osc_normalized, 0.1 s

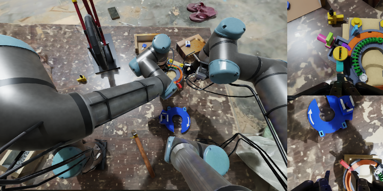R 397 -262 217, 1 0 -100, 42 91 0, 43. L 506 -102 118, 20 -10 -97, -41 -91 1, 0. Camera 82 12 780, 36 -3 -93, -1 -100 2

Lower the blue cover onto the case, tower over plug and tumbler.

[-0.053, 0.014, -0.030, -0.005, 0.001, -0.114, -0.75, -0.015, 0.006, 0.040, 0.000, 0.000, 0.000, 0.99]
